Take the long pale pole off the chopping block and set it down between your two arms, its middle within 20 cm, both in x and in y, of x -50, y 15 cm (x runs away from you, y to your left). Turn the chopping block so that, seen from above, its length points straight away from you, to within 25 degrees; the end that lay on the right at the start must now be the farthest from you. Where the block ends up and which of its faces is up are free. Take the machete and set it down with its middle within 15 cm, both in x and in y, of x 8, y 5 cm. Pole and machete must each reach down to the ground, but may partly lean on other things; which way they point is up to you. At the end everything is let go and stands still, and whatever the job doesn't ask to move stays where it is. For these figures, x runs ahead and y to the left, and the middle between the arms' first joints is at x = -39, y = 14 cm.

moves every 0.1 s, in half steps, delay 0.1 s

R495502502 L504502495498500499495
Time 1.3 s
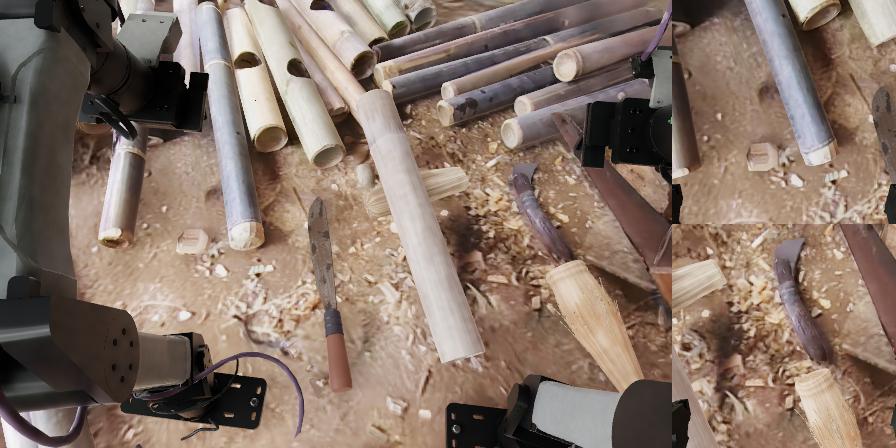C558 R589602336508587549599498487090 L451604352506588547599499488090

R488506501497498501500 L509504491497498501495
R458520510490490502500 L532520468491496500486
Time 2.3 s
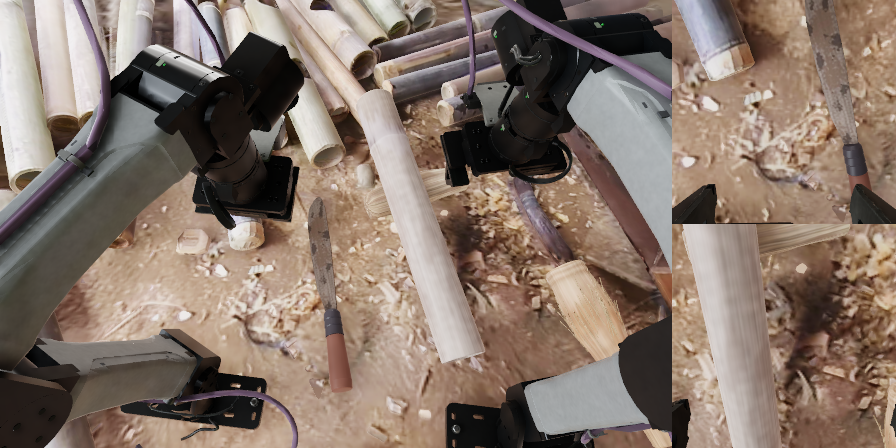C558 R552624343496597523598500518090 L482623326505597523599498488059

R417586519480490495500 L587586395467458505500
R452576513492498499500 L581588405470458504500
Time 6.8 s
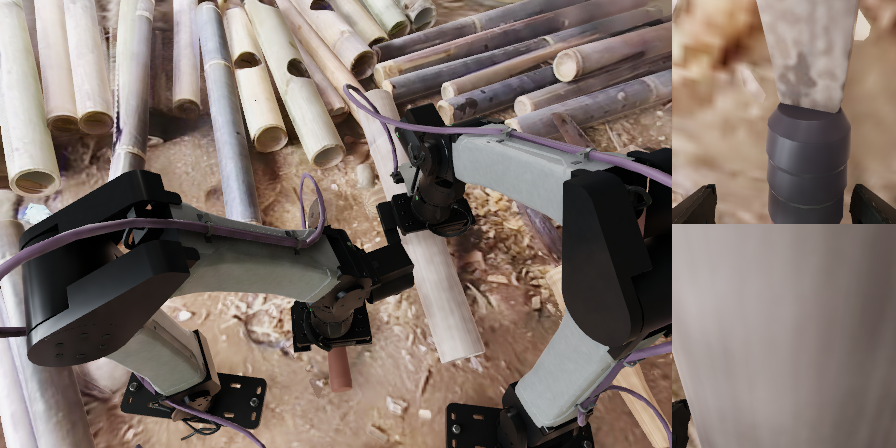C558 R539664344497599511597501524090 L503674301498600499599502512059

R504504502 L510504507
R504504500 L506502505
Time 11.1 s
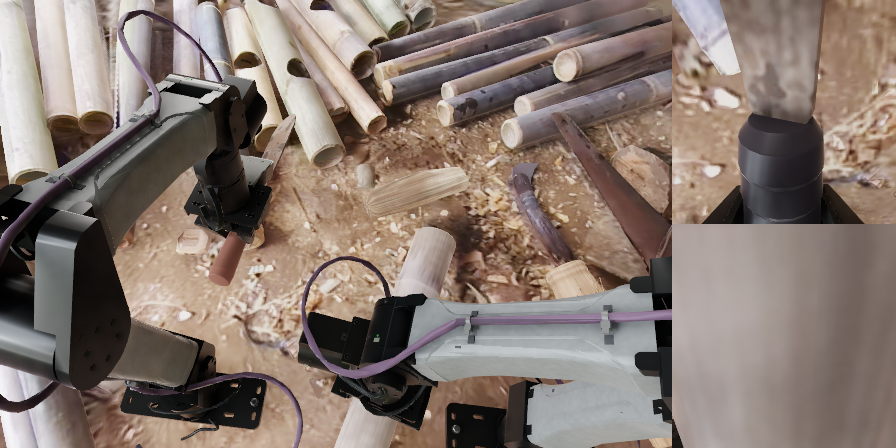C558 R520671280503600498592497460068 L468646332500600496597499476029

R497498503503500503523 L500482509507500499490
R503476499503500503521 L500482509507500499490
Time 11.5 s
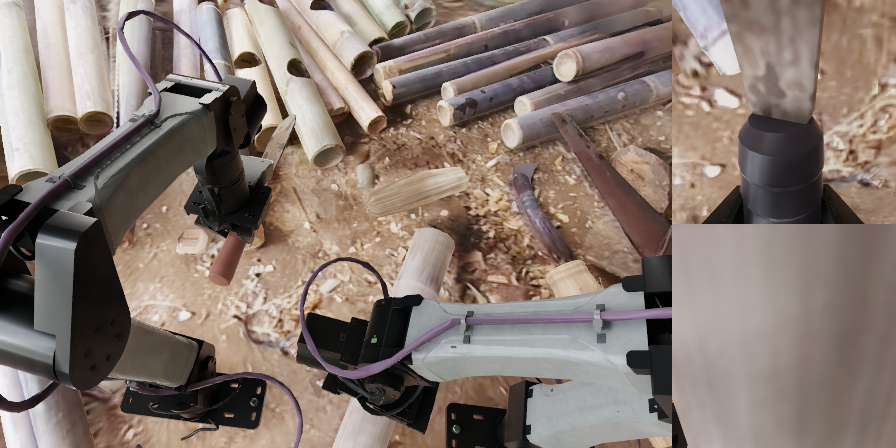C558 R520671280502600498592498460089 L468646332500600496597499475029

R517370497 L502482510508500497490
R525364513502504496500 L500482509508500497490
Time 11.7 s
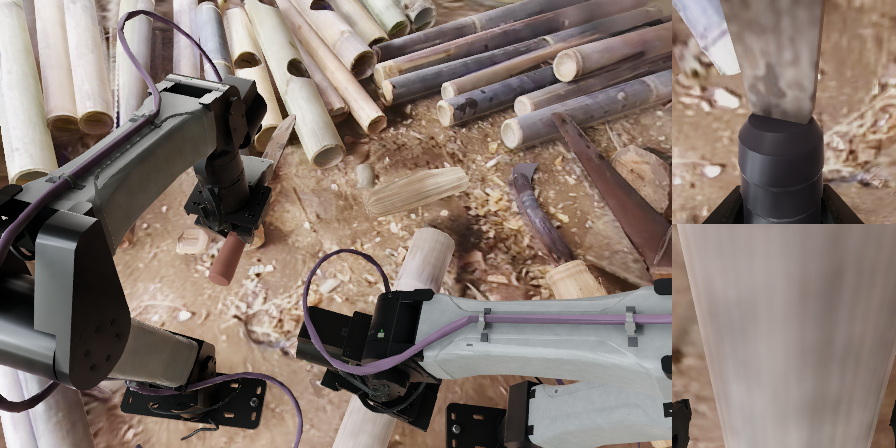C558 R518664280499600499592501460089 L468646332500600496597499475029

R540378527500508491500 L500482509507500499490
R560426571498520486500 L502482510507500499490
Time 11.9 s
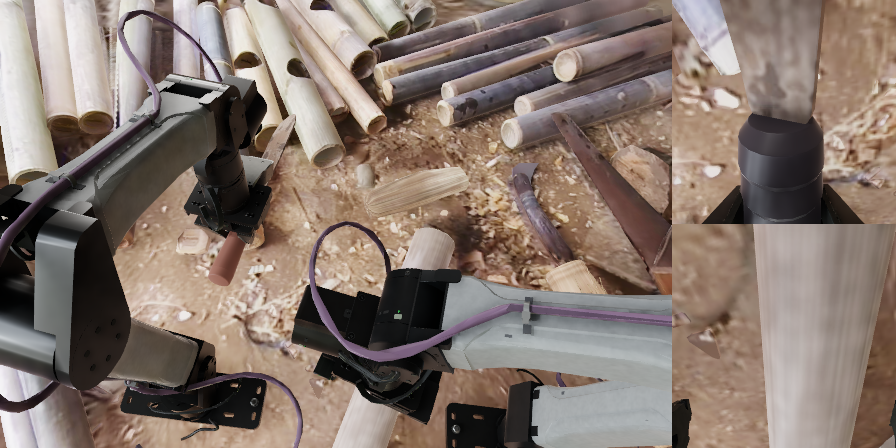C558 R516652282495600501591505459089 L468646332500600496597499475029

R568458608496528485500 L502482510508500497490
R568484636497532488500 L502482510507500499490
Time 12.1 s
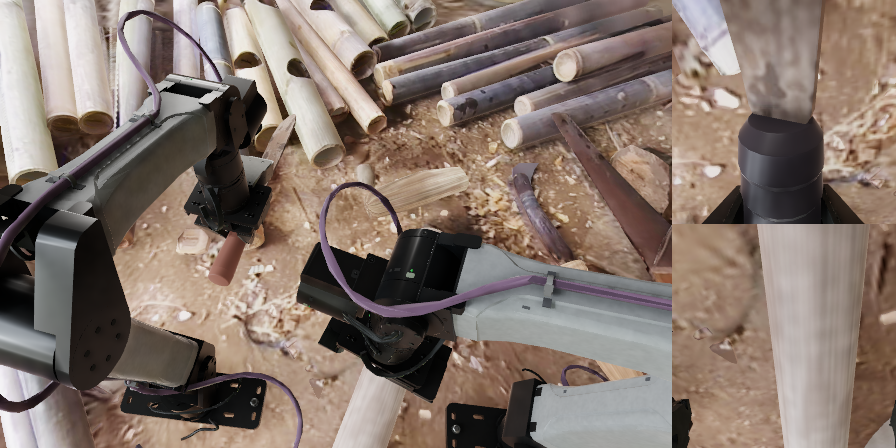C558 R519646289496600501587504451089 L468646332500600496597499475029

R557494645497528492500 L502482510507500499490
R549494649500526496500 L502482510508500497490
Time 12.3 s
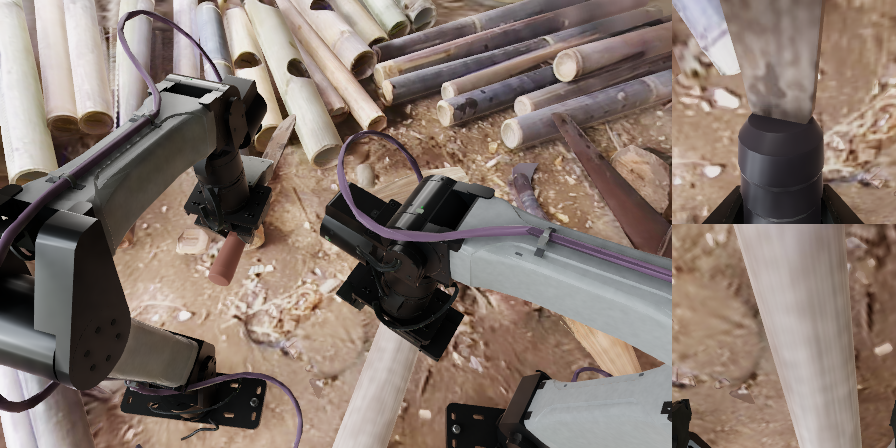C558 R525645301499600499580500440089 L468646332500600496597499475029

R542492653501526498500 L500482509508500497490
R536492657503526499500 L502482510507500499490
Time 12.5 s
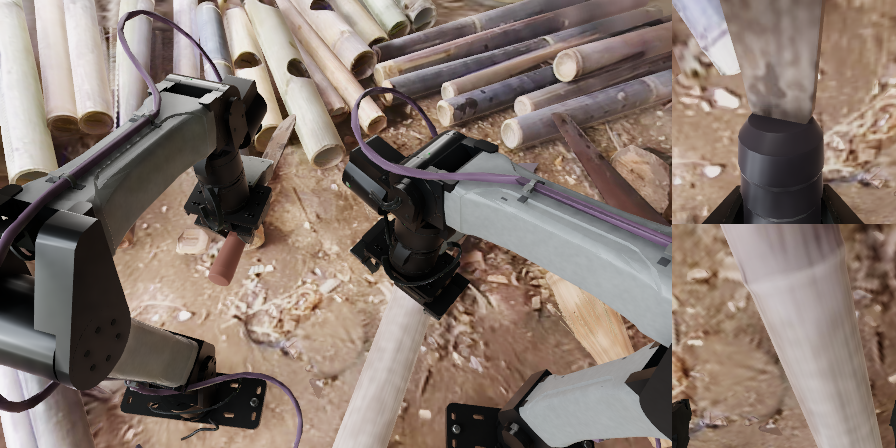C558 R529645314500600498573498431089 L468646332500600496597499475029

R536492659503528499500 L500482509507500499490
R538494658503530499500 L502482510507500499490
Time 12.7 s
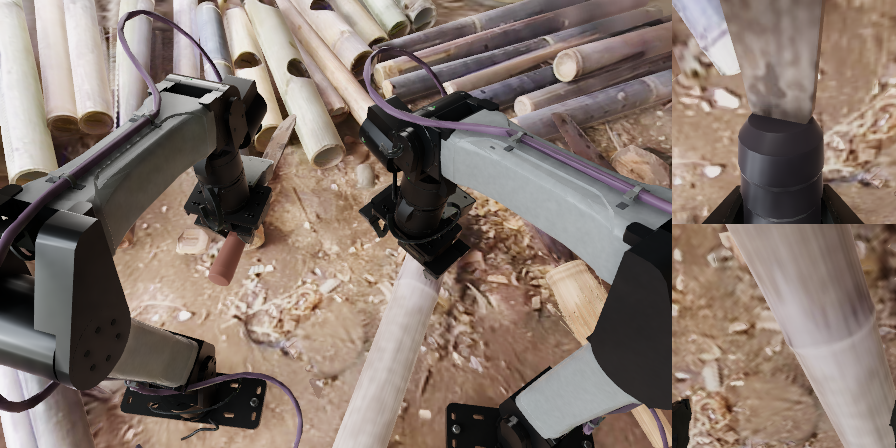C558 R531646328500600498566498424089 L468646332500600496597499475029

R540492654503534499500 L502482510508500497490
R543498647499536497500 L502482510508500497490
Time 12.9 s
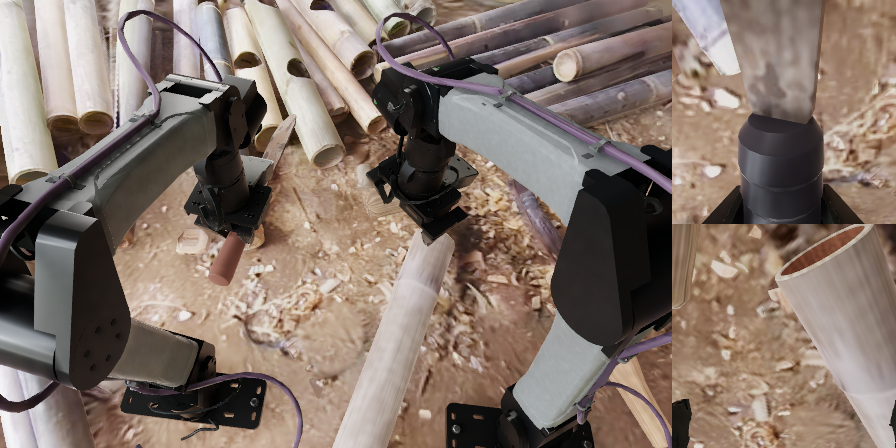C558 R533646343499600499558500418089 L468646332500600496597499475029

R543504642497536497500 L502482510507500499490
R538532614495532496500 L502482510507500499490
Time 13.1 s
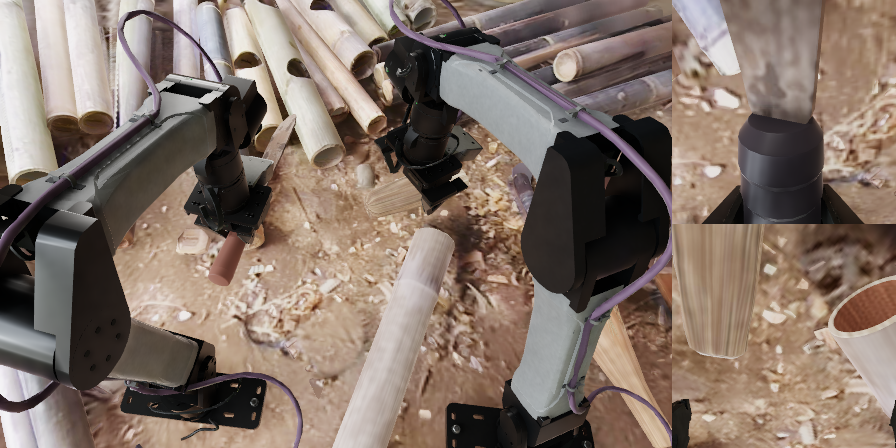C558 R536646358499600501550501413089 L468646332500600496597499475029

R534556586493530497500 L500482509507500499490
R525554538493520497500 L500482509508500497490
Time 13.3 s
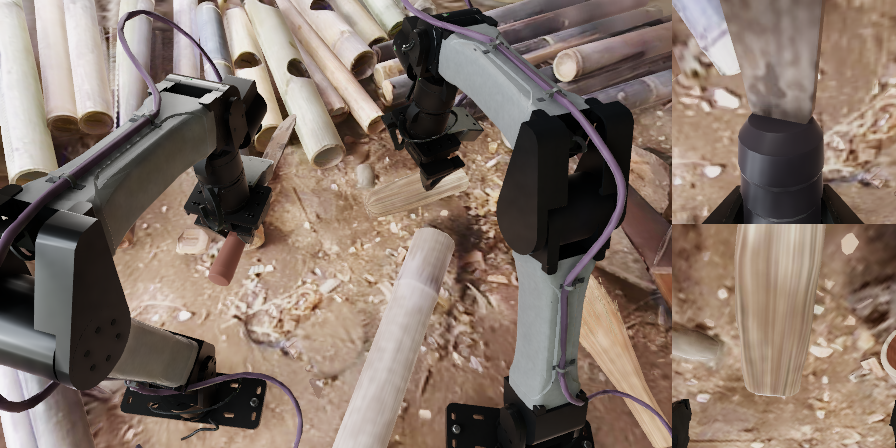C558 R539650369499600501542502409089 L468646332500600496597499475029

R514538517495512496500 L502482510510500498490
R507512503501506498500 L502482510507500499490
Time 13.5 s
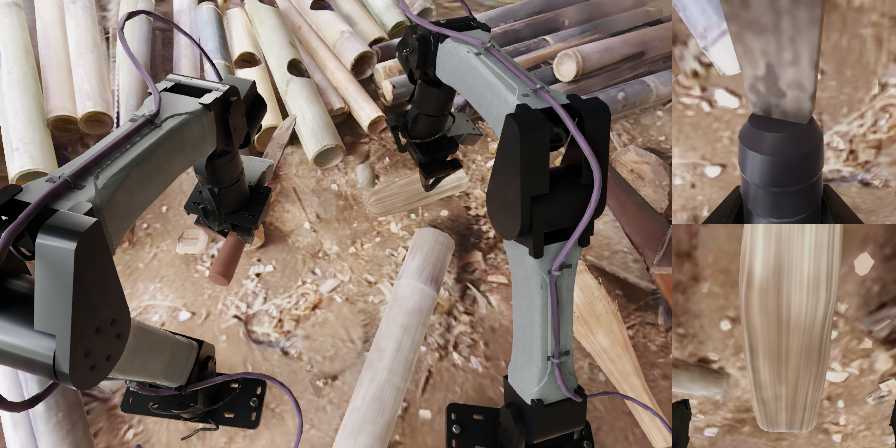C558 R540655372499600498538498407089 L468646332500600496597499475029

R505500502 L501482507507498499490
R506500501 L502482510507498499490
